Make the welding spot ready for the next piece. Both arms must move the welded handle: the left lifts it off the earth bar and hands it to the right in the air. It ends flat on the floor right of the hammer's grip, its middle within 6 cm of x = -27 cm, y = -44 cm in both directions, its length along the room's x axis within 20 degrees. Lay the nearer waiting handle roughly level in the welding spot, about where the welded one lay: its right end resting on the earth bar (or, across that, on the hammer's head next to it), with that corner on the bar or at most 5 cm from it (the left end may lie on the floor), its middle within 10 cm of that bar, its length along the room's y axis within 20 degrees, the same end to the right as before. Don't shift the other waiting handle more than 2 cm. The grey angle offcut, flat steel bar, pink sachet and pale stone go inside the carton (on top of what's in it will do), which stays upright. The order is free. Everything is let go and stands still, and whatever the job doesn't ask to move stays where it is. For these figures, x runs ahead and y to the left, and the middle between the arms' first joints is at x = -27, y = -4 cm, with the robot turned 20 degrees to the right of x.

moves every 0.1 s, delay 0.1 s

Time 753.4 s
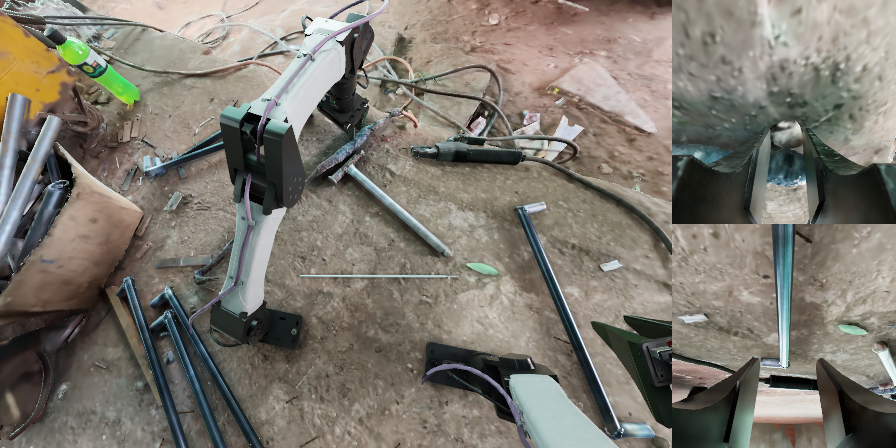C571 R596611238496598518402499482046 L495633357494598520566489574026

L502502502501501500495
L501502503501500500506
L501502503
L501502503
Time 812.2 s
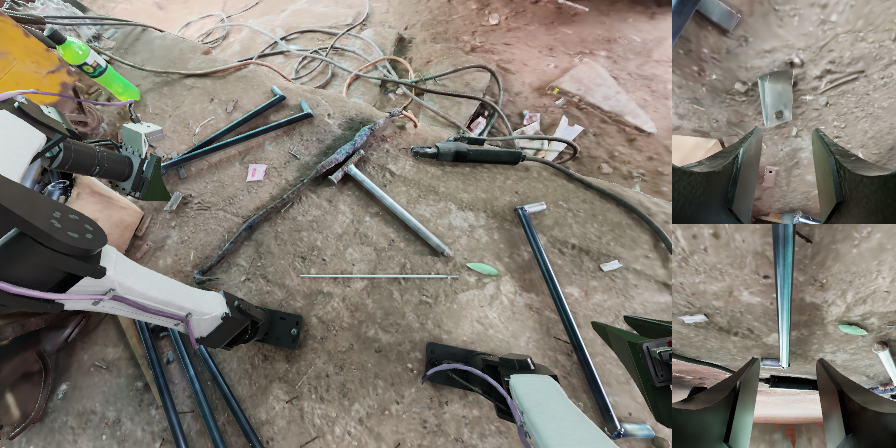C571 R596611238496598518402499482046 L378620312513596524590499456041

hold
hold
hold
hold
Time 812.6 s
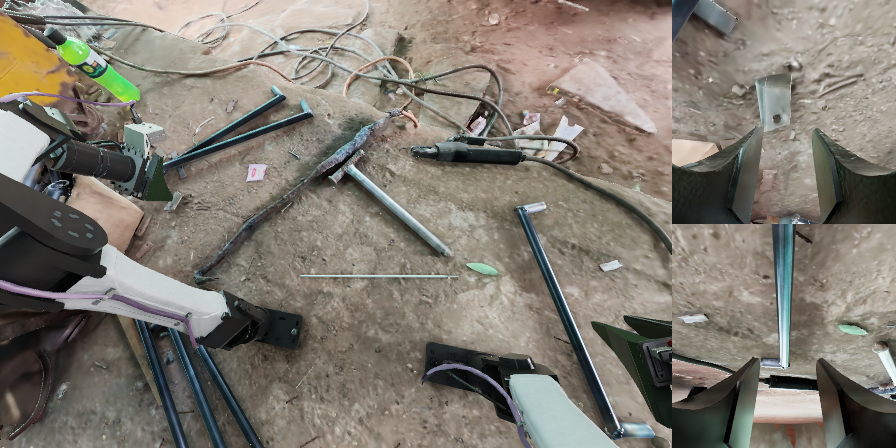C571 R596611238496598518402499482046 L378621313514596525590498457041

L492508505501499501523
L486516509501499501523
L485517509501498501514
L487518506
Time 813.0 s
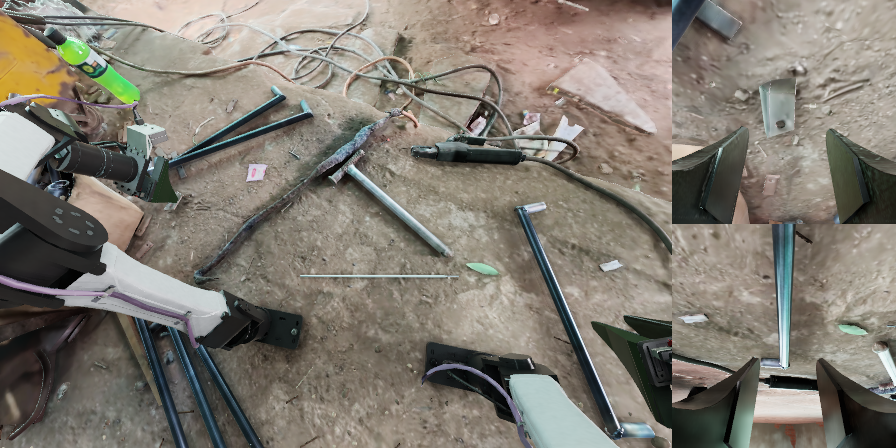C571 R596611238496598518402499482046 L377624314514596524590498457063

L490513505502498503500
L492512504502499503500
L495512500
L496512498
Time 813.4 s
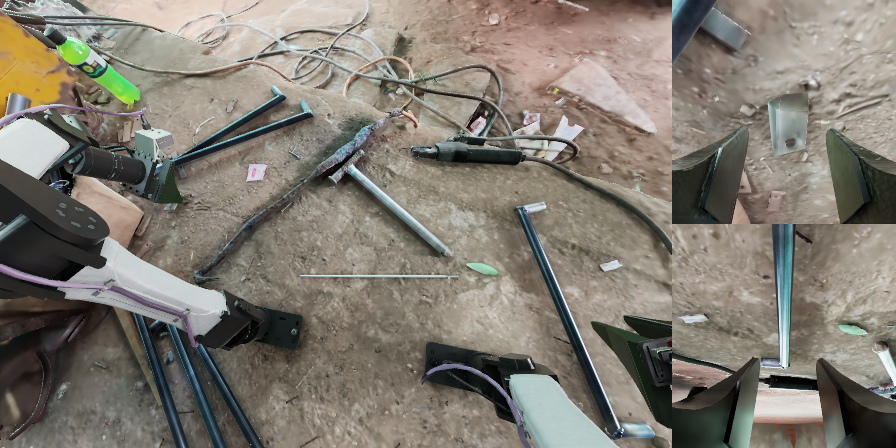C571 R596611238496598518402499482046 L376629316513596526591499458064

L497511496
L498512495
L498510495
L497509496
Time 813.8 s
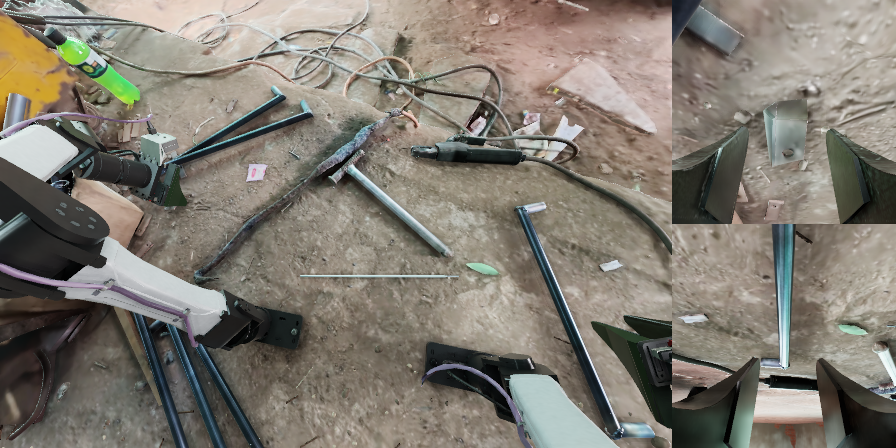C571 R596611238496598518402499482046 L376632315513596526591499458064

L497508496
L497505497
L497503498
L496500498
